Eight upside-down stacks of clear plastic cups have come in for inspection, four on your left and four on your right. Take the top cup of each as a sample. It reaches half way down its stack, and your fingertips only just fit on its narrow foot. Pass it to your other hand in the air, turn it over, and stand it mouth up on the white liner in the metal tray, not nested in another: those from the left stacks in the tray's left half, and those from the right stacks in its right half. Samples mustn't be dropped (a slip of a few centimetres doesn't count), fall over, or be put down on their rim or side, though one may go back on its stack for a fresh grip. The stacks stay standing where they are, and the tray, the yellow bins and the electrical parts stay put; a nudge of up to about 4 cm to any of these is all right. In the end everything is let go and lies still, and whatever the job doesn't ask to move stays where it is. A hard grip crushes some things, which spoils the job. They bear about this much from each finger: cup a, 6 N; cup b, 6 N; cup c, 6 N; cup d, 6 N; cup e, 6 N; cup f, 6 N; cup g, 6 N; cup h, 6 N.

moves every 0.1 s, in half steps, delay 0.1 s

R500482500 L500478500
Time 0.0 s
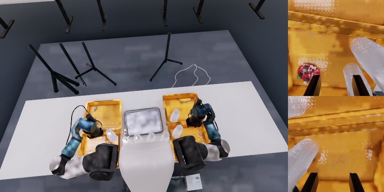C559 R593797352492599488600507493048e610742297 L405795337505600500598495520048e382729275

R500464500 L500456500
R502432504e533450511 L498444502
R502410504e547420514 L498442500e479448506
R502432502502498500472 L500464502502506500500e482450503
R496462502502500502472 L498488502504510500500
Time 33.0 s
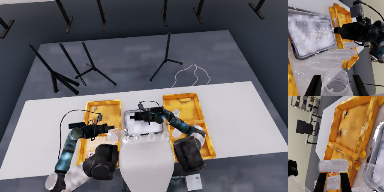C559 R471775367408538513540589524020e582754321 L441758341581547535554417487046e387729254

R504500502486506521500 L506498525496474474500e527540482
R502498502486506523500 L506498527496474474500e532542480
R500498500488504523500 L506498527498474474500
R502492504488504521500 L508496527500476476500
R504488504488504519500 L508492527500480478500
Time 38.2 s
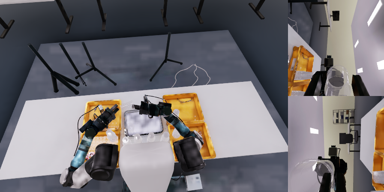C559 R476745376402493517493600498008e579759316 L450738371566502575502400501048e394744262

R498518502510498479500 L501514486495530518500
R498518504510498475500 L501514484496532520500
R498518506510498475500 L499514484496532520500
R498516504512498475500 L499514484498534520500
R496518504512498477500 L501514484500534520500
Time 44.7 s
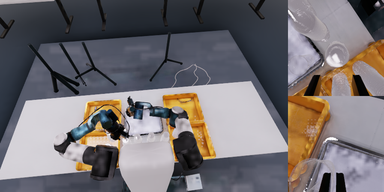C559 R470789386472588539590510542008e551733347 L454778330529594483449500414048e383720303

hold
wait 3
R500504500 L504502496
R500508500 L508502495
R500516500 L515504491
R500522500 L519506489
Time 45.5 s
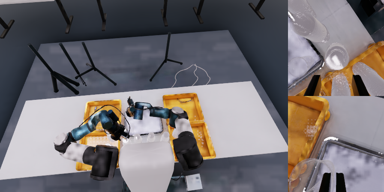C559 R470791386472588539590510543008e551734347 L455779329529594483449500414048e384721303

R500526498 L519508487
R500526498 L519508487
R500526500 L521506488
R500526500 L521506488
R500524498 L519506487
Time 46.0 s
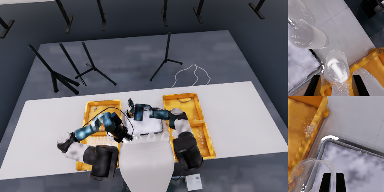C559 R470797386472588539590510543008e551737345 L460781326529594483449500414048e386725305

R500524498 L519506487
R502526500 L521506488
R502526500 L521508488
R500524500 L513510491
R500522498 L506512494e500498504
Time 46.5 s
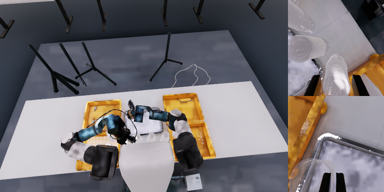C559 R470804386472588539590510543008e550739344 L465783323529594483449500414048e388729307

R500516498 L504510498e498492504
R500514500 L498510502
R500514500 L496512504
R502516500 L494514504
R500510500 L496508502
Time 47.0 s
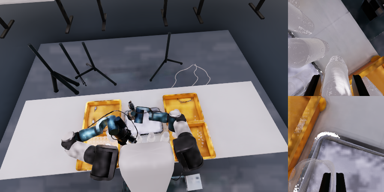C559 R470808386472588539590510543008e549740343 L466785323529594483449500414048e389729307

R500508500 L496506502
R500510498 L498506502
R500508498 L498504502
Le496488504
Re500492506 Le496488504
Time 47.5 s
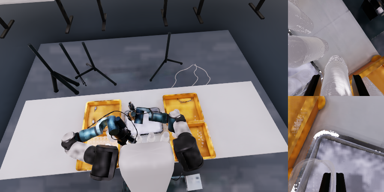C559 R470810386472588539590510542008e549741342 L466787323530594483449500414048e388729307

R500502500498500500513e500492506 L496500502500500500496
R502500502500500500513
R502498504500500500508
hold
hold
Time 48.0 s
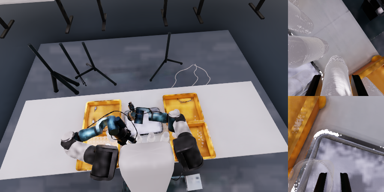C559 R470810386471588538590511543020e548740343 L465787323529594483449500414045e388728307

hold
hold
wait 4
R500490498 L500488500
R500478498 L500478500
R498472500 L500472502
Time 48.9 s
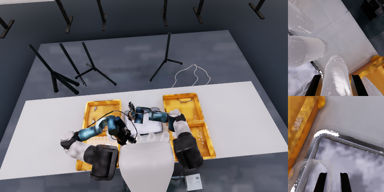C559 R471809386472588538590510543020e549740343 L465785323530594482449500414045e388727307

R498470502 L500472502
R498482500 L500484502
R498492500 L500496500
hold
hold
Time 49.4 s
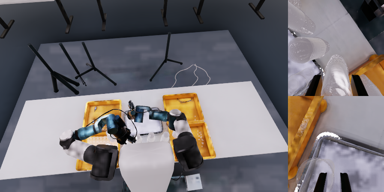C559 R470805386472588538590510543020e550738344 L465781323530594482449500414045e387726308

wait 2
L500504500
L500510500
L500516500
L502518498
L502516498
L502514498
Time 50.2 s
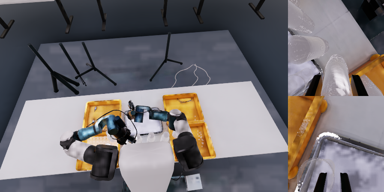C559 R470805386472588538590510543020e550738344 L465784323529594483449500414045e388727307

L502514500
L502510500
L502504500
Le500494506
L504502500500500500504e500492506
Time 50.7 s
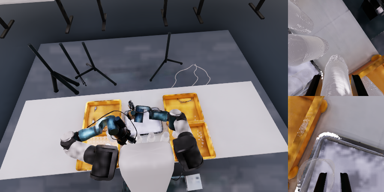C559 R470804386472588538590511543020e550738344 L465787323530594483449500414045e388727307

L500500500
hold
hold
hold
hold
hold
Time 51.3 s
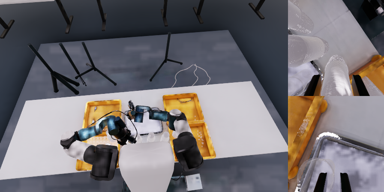C559 R470804386472588538590511543020e550738344 L465787323529594483449500414048e388727308

L500502500
hold
hold
L500500500500500500496
hold
hold
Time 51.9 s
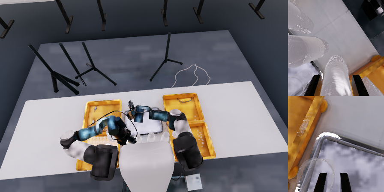C559 R470804386472588538590511543020e550738344 L465787323529594483449500414046e388727308

hold
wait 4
L500490500
L500478500
L500472502
L500472502
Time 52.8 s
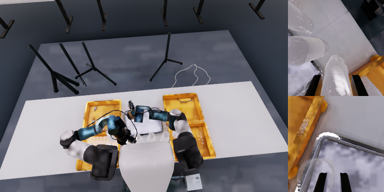C559 R470804386472588538590511543020e550738344 L465784323529594482449500414045e387726308

L500482500
L500494500
hold
hold
R500484500 L500482500
R500466500 L500466500
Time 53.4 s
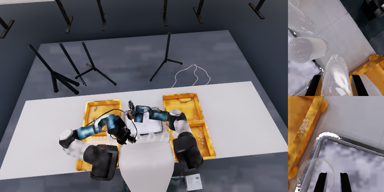C559 R470804386472588538590510543020e550738345 L465781323529594482449500414045e387723309

R498432504 L500434502
R498408504 L500410502
R496410504 L500416506
R498426504 L500430504
R500456502500500506500 L500460506496492502500
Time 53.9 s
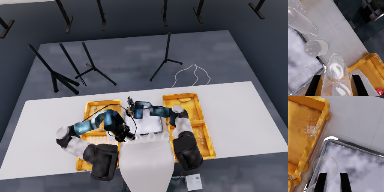C559 R471787386472588538590511543020e552732348 L465763323529594482449499414045e387715313

R500478502497500512500 L499486512492484505500
R504494498495502516500 L499498514485476507500
R504494498493502517500 L501498516481470507500
R506494496492502519500 L499500518479468506500
R506494498492502519500e533524485 L499500518479468506500
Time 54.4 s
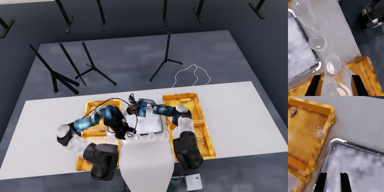C559 R471781386461585535588524541020e558731348 L464760326529593477468487406045e388713316

R506496498490502519500e531524484 L499500518480468504500
R504494498490502521500 L499500518480468502500
R506494498492502519500 L499500516478468502500
R506494496492500519500 L499500516478468500500
R504494496492500519500 L501500518478468498500
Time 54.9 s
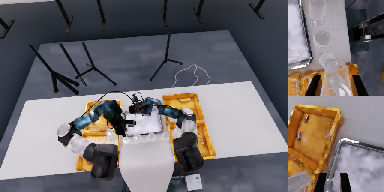C559 R472779385445578528582544537020e567736345 L464759331534588468500466406045e388714316

R506494498492502519500 L499500518478466498500
R506494498492502519500 L499500518478466498500
R506494498492502519500 L499500518478466496500
R506494498492502519500 L498500520478466494500
R506494498492502519500 L496500520479466492500
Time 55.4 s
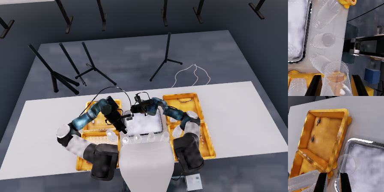C559 R473777384433570524574559533020e573739341 L464759335546581464523450417045e387715315

R506494498492502519500 L496500520481466492500
R506494498490502521500 L497500518481466492500
R506496498490502521500 L499500518481466488500
R508498501492502519500 L498500520481466488500
R508496499493502517500 L496500520481466488500
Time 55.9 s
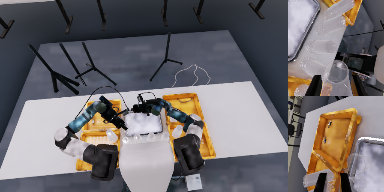C559 R473775383421557520561575527020e578742337 L464759340563570467541433438045e385715309

R508496501490504519500 L496500520483466487500
R506496500492502519500e506522476 L496502520483466485500
R508496501492502519500 L496500520485466485500
R504494498490502521500 L496500520485466485500
R504496498490504519500 L495500518485466483500
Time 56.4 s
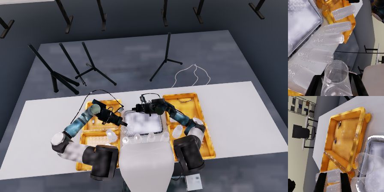C559 R475773383412544517547586521020e581747331 L463759345580556480546420462045e382716302

R504496498490504519500 L494502520487466481500
R504494498490502519500 L494502520489468481500
R506494500490502519500 L496500520489466481500
R506492498492502519500 L496498520491466481500
R510488497492502519500 L496494520493470481500
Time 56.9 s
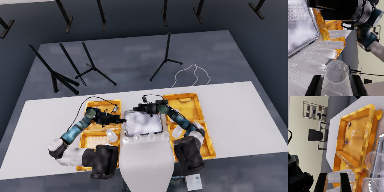C559 R476770382405528516531594514020e581751326 L462758351592540502540410484045e380718293

R512484495490502519500 L498488524493472481500e501526464
R510488497493502513500 L499490516495480486500e502524474
R514482495493502513500 L498484522497478484500
R521472492493502517500 L497476532498470480500
R523466490492502519500 L495474534498466478500
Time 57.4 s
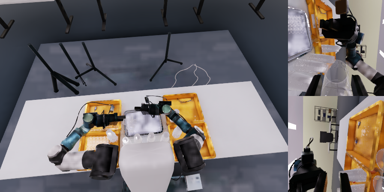C559 R480765381402513516514599506020e581755319 L462754359593525526526403498045e380723284

R523466488492502519500 L495474534500466478500
R523466488492502519500 L495474536502468478500
R525466490492502521500 L495472536502468478500
R523468490492502519500 L493474534504468478500
R523470492492502519500 L494474530504470480500
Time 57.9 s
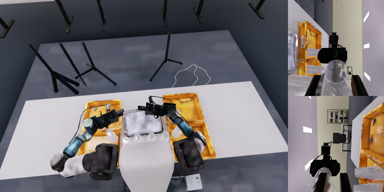C559 R486756378401498517498600500020e583758313 L460748367586509551509400502045e383730277

R515478493495500514500 L496482520503480486500
R508490497498500506500 L499488510503490492500e515524489
R502494498 L500496506500496496500
hold
hold
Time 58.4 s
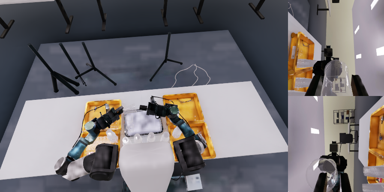C559 R489752377402491517490599497020e583759310 L459745371579501561500400500045e386736273

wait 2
R494498498 L504496500
R490494495 L510492503
R481488490 L520484506
R473482488 L528478506
R477482488 L524482504
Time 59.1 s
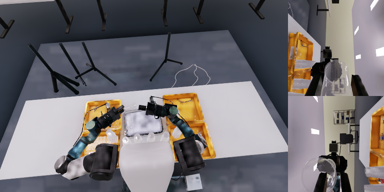C559 R487751376402491518490599496020e583759310 L462743372579500562500400501045e386736275

R485488493 L516488501
R492496497 L508494501
R494498498 L504498500
R496500498500500500488
R498500498500500500488
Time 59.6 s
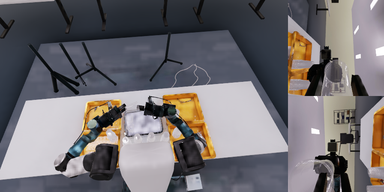C559 R484748375402491517490599497014e583759311 L465741373579500561500400500045e385735278

R498500500500500500494
hold
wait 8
L500500500500500500504
hold
hold
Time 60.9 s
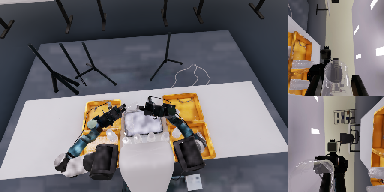C559 R484748375402491517490599497008e583759311 L465741373579500561500400500047e385735278

hold
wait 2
R506500500 L494498500
R510500503 L488500499
R514502505 L480502498
R516504505 L476502498
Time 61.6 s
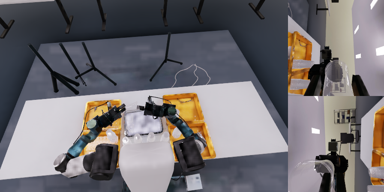C559 R485748375402490517490599497008e583759311 L463741373579500561500400500048e384733277

R511508507502500494500 L484504495500506504500
R508512507505500488500 L493508491497512510500
R503514508508500481500 L501512488497522518500
R499516508510498477500 L505514484496528524500
R499516510512498475500 L507516483496530526500
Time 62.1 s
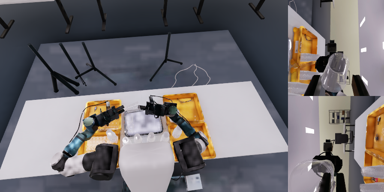C559 R486751377401500517500600500008e586756314 L461743370586509551510400502048e382728280

R499518510510498475500 L507516483498530524500
R501518508510498475500 L505516482500532524500
R501516508512498475500 L505516482500532524500
R501516508512498475500 L505516484502530524500
R499516508512498475500 L507516485504530524500
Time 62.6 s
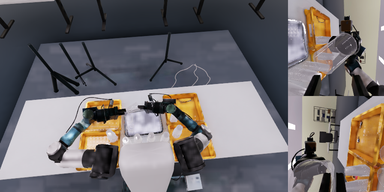C559 R486756379404522516524597510008e591748322 L463748364592532522534406495048e380717292

R499518510512496475500 L507516485506530525500
R501516510510496475500 L507514485506530525500
R503518510510498475500 L505514482508530523500
R501518510512498475500e496480522 L505514484510530523500
R501518508512498475500 L507516485510532521500
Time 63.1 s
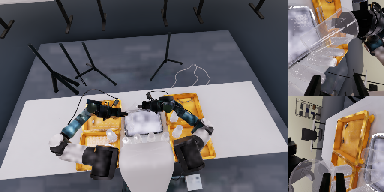C559 R486761382410540517543588518008e592741329 L464752360587550502549415480048e381714301

R499514508510498477500 L509514483510532521500e517512537
R499516508510496475500 L509514483512530521500
R501516510512498475500 L511514483515532519500
R503516510512498477500 L511514483515532517500
R501516508510498475500 L509514483515532517500
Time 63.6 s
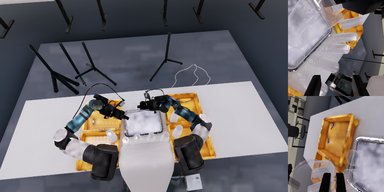C559 R486765384421557521561575526008e589736335 L466756356573567485556429456048e385715310

R501516510510498475500 L510514481517532517500
R499516510510496477500 L510514481519532516500
R499518510510498477500 L510514481519532514500
R499516510510498475500 L510516481519532514500
R499516510510498475500 L510516481521532512500
